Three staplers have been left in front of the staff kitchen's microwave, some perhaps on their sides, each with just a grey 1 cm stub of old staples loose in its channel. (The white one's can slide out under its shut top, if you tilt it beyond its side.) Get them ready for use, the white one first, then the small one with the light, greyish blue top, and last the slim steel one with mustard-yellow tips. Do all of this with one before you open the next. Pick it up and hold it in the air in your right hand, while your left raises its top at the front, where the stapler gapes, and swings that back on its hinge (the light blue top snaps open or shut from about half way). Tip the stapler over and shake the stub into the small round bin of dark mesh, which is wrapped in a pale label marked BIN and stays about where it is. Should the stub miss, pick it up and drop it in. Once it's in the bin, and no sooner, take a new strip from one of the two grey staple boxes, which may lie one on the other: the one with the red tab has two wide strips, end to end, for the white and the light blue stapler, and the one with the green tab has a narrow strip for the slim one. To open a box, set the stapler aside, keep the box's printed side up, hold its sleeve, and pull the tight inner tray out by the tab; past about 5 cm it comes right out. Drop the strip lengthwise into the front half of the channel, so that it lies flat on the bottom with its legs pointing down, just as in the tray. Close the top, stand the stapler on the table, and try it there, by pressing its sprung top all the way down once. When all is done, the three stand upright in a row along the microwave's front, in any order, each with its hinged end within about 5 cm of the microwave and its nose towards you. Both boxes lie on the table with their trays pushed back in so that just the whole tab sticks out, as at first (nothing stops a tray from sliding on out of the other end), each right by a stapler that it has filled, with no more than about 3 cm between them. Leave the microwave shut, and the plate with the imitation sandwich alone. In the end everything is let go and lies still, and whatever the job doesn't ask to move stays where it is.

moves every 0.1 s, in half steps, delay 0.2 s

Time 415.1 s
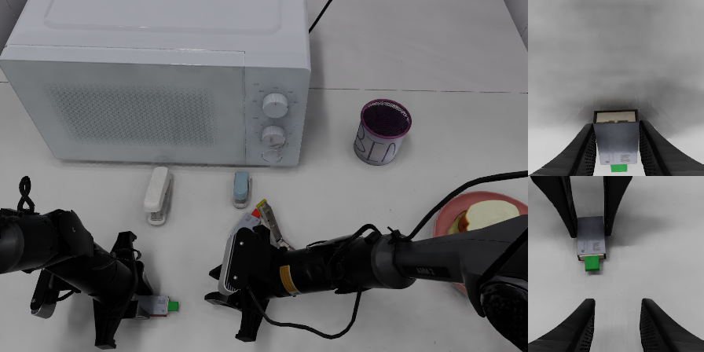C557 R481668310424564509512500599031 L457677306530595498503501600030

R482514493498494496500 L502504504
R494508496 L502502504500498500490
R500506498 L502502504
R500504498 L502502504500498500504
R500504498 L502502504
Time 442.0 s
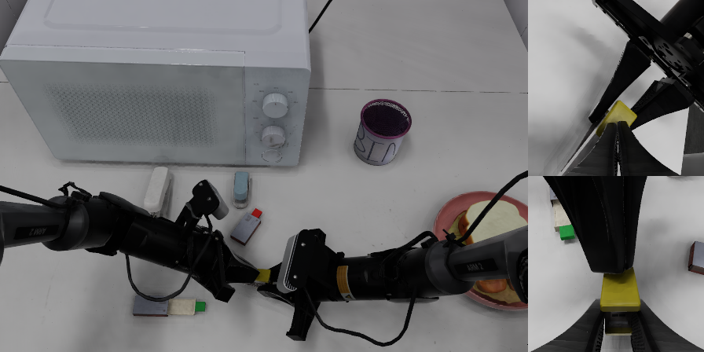C557 R502671313425563520526500596018 L499663313578562495533451419000

L494510502
L494510500
L494508500
L494506500
L496506498
L496504498
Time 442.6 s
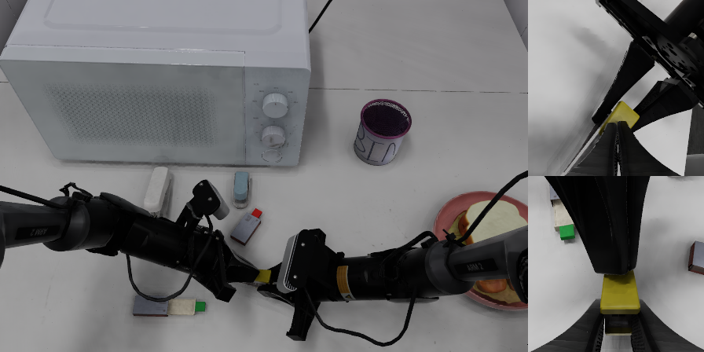C557 R502671313425563520526500596018 L499663313578563496534452419000

L498502498
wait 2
L494492498
L490484499
L482470499
L476456499
R498500502 L460450494500498504500
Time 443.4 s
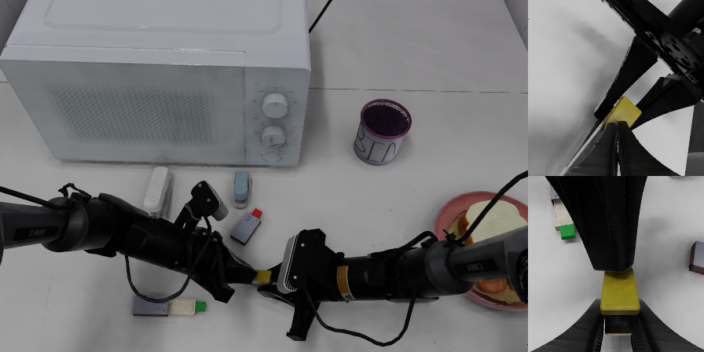C557 R502671313425563520526500597018 L498664313577564496535452420000

L447448489500496508500
R481494521495512490490 L415446481503488522500
R464488538493524482490 L388444477506480534500
R448482561488550473490 L368446478511470547500
R440480574486570467490 L359450482513462555500
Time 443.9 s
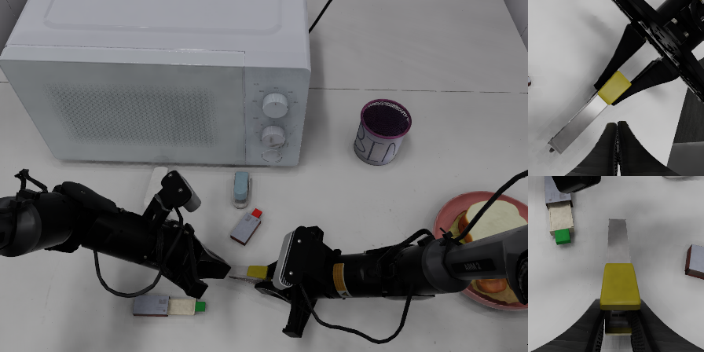C557 R499670316429566523531500595018 L484654310569572501545457422000

R445486577488590473490 L353454485515460557500
R452494577493602478490 L349458485515458557500
R462512570501606486490 L357466486513462551500
R470520568510608491490 L367474484511466543500
R472522572518606503490 L405484486506478530500
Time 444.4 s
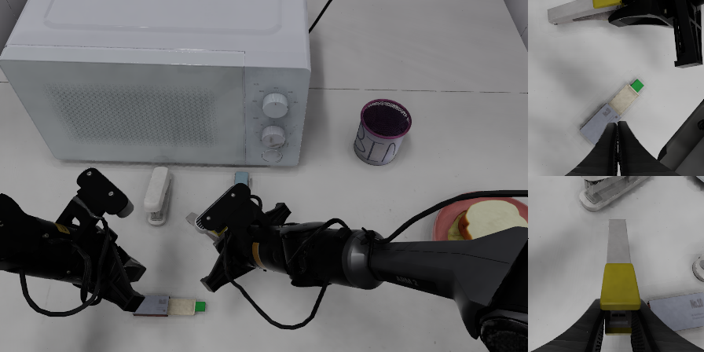C557 R484666330461577550577497564018 L455644307534591523575488435000

R472520576525602511490 L441488491505488518500
R480526569527586514490 L472490498504494508500
R487528559525572515490 L488492501
R500532536518546507490 L494492500
R509532519512526501490 L494492502
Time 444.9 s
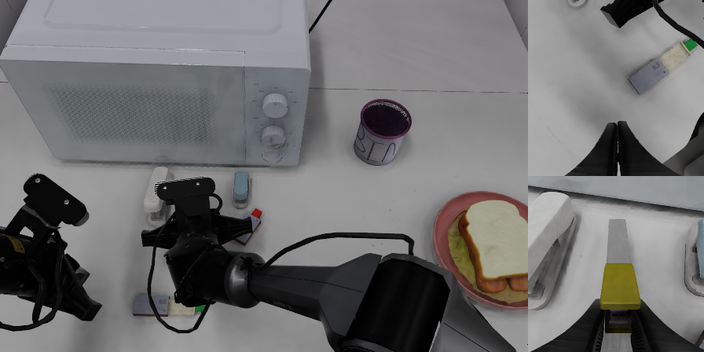C557 R475671343493569572600501509018 L443643304520594527581500441000

R512526507508512496490 L494492502
R512522505506506494490 L496492502
R510510503504504494490 L496492502
R512508501504504494490 L498494502
R514508501504504492490 L498496502
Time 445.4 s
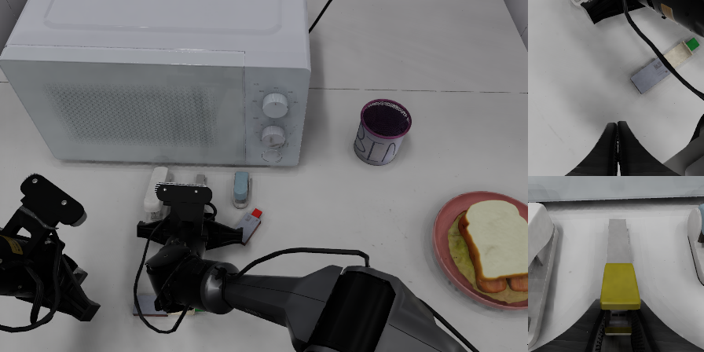C557 R474677346500565576600506495018 L443643304519594528581500442000

R514508501502504492490
R514508501502504492490 L500496502
R514508499502502492490
R512508499502502494515
R510506499502502496515
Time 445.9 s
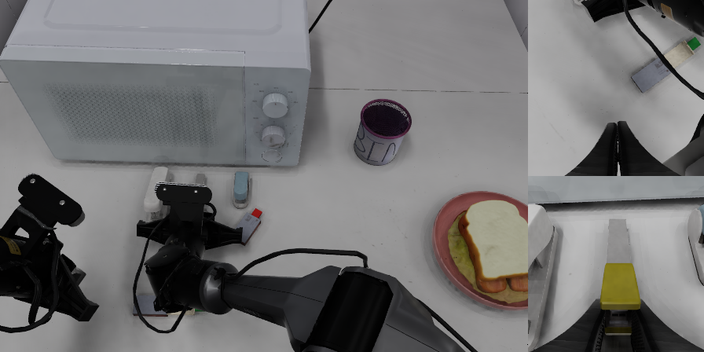C557 R474677347501564577600505494018 L443643304519594528582501442000

R508506498500500496510
R504504498
R502504498
R502502498
R502502498
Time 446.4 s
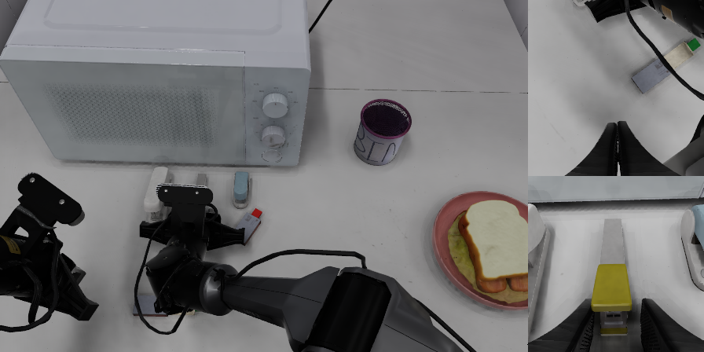C557 R476677347503563577600503493031 L443642304519594528582501442000

R502504498
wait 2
R500496498498500500516 L480494495500492500500
R498488496498500500516 L459486490500484500500
R498464498494500500508 L427478480498470500500
R498440500492500502500 L404476470498460500500
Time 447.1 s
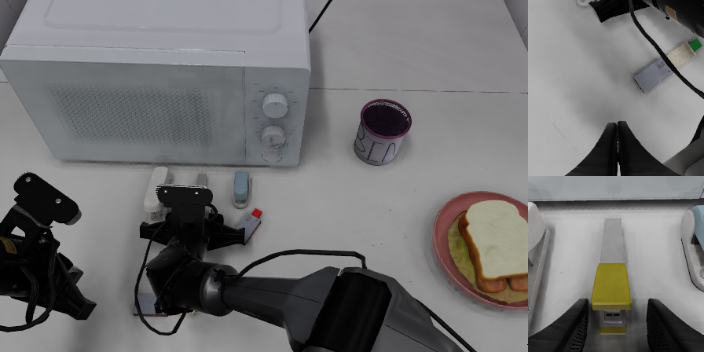C557 R476677346503563577600502494043 L441641304519594529583501444000

R499422510484500503500 L418482473498466500500
R499414522480500503500 L443490477498478500500
R498428526478498503500 L473500486498492500500
R500448526480496503500 L492502492
R499466518486498503500 L502504496
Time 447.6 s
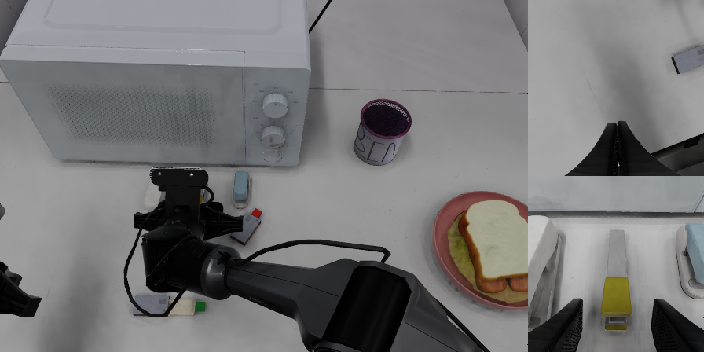C557 R475669346503571570600500496047 L425637300511594532594501465000

R499476512494498504500 L504504498
R497480510500500504460 L504504498
R497482510502502506460 L504504498
R495488510502502506467 L504504498
R495496512502502506487 L504504498
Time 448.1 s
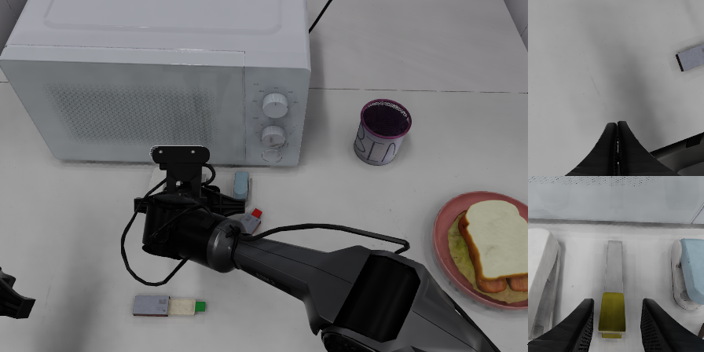C557 R476665348503577564600499497022 L424637300510594532594501465000

R495508510502502506500 L504504498
R495518510 L502504498
R496526508 L502504498
R494530506
R494528506
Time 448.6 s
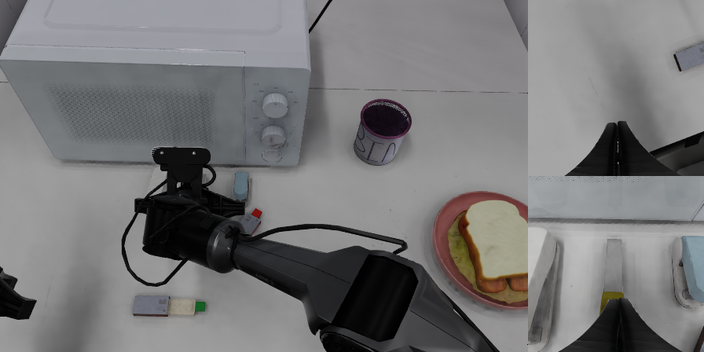C557 R476667348503577563600500496000 L425637299511594532594501465000

R496528504
R496522504
R496516504
R496516504
R496516502
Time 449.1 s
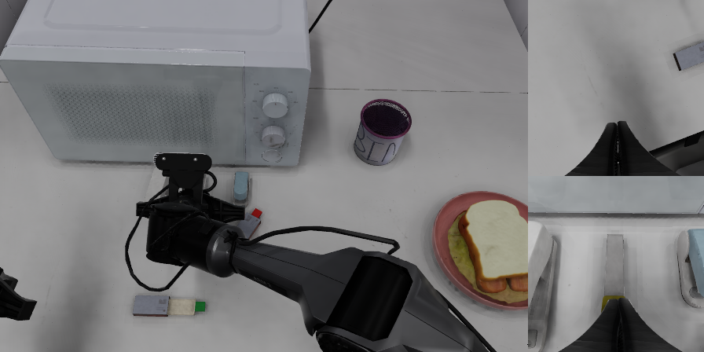C557 R476670348502577564600501495000 L425637299511594532594501465000

R498514502
R498514502
R498514502
R500514500
R500512500
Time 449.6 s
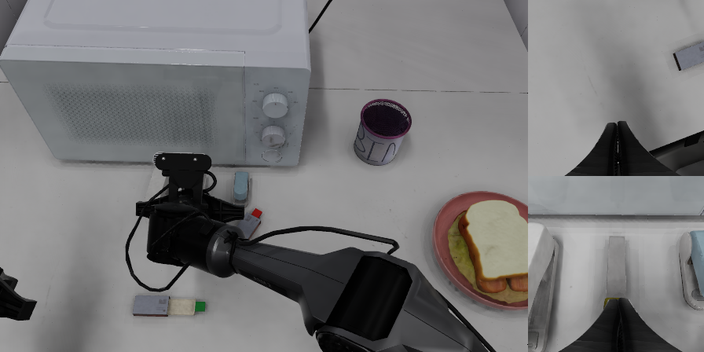C557 R475670349502576565600502496000 L425637299511594532594501465000

R502512498
R502510498
R502504498 L506500502496492498540
R502498498 L512502503494482496540
R502484498 L524508507487460491538
R502468500 L531514512481444487517
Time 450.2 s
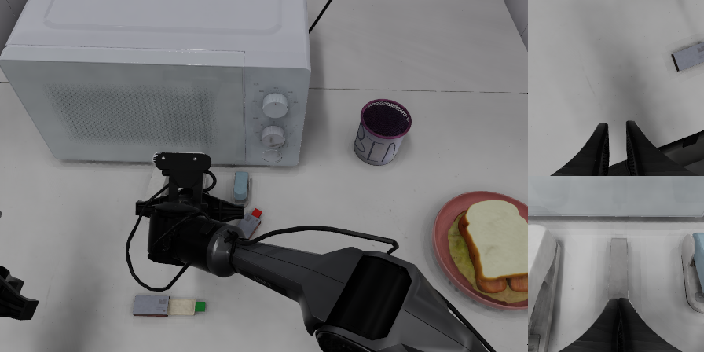C557 R475670349501576565600502496000 L426637299512594532594499467022

R504452500 L537520516477426483505
R502436500 L539526520475418481500
R502436502 L539532522475410481500
R500436504 L539536524473408482500
R504430492504500502500 L539540524473406480500
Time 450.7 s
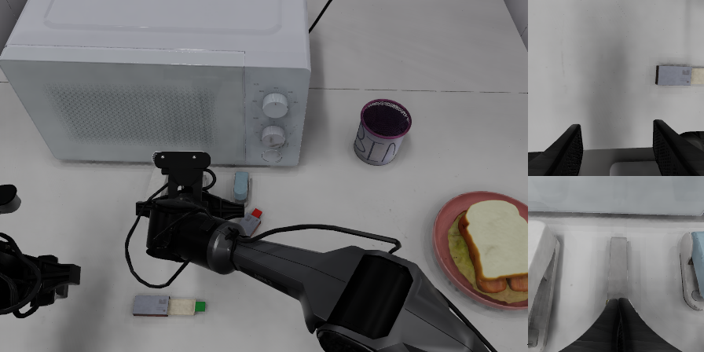C557 R475669348502577563600500497000 L434643299511597519598487511049

R509422477504496502500 L541542524473406480500
R519410451504480498500 L545548521473406478500
R524402426506462494500 L549550521473406478500
R517416417510434491500 L553556523471406476500
R511432419514414493500 L555562521471406476500
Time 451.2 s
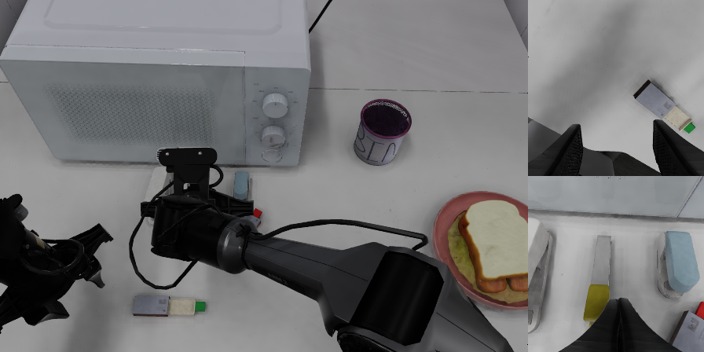C557 R481662341501579561600496504000 L443654302517599504563486576049

R506452426516402495535 L553566521473414478500
R504462430516398499535 L551568517475422481500
R500474432516398505524 L537550510481446487500
R500480436517398511505 L522532507490466493500
R496496432513398517500 L510514503496484498500
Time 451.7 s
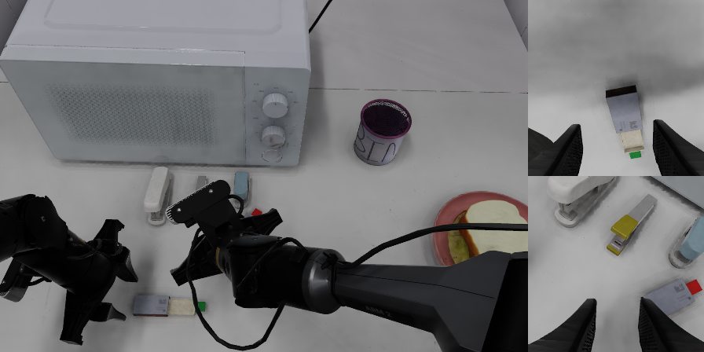C557 R485659324466578553576490564033 L454667305529596499510498599049

R492508430509396521500 L504508500496492500500
R484526433504404526500 L500504498
R478540437498412528500 L500504498
R477536453497436522500
R482520471499456516500
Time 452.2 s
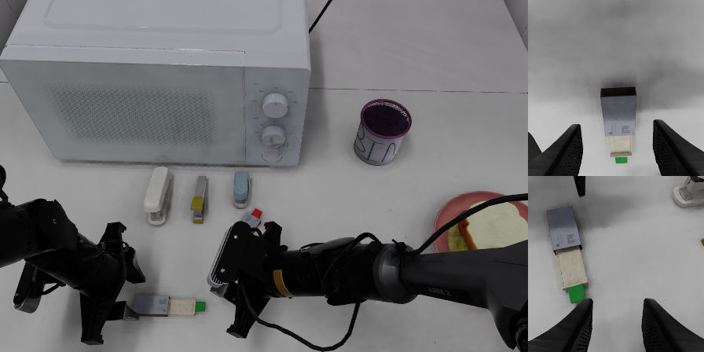C557 R486667311434572520527498596034 L455669305530595499503500600049

R482494493505478512500
R483478509509488510500
R485472515510494507500
R487472517510498507500
R487472517508498508500
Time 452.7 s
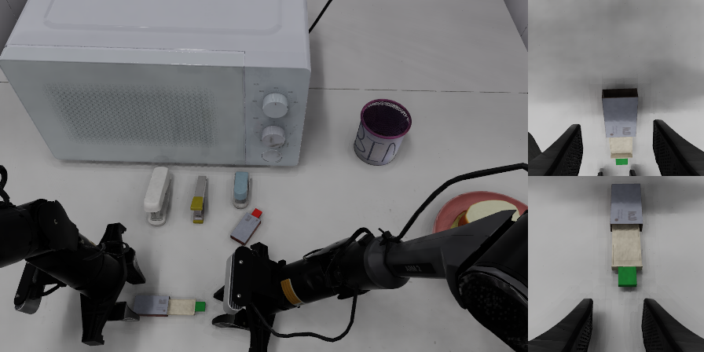C557 R485675304427568500503504600034 L455669305530595499502501600049

R487472515508498506500
R489474515506500506500
R493480510504500504500
R496486506
R498492502
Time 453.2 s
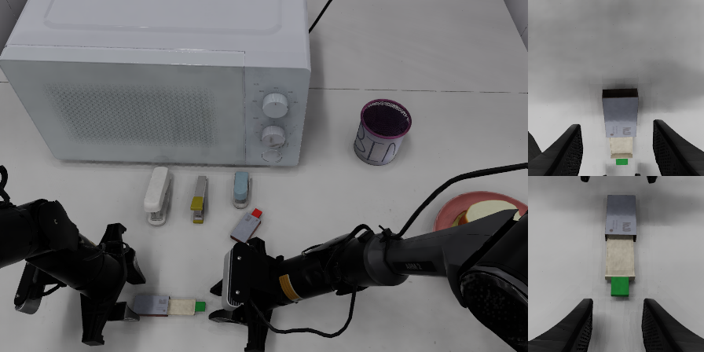C557 R483673305425567501502502600034 L455669305530595499502501600049

hold
hold
hold
hold
R496504500 L502506502
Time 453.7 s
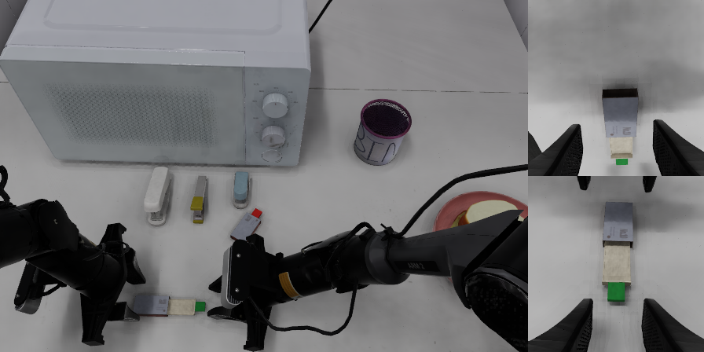C557 R483672306425566501502500600034 L455669305530595499502501600049

R494506500 L504512504
R486514499 L508522506
R480524497 L514532505
R478530495 L516534503
R478532493 L514534501
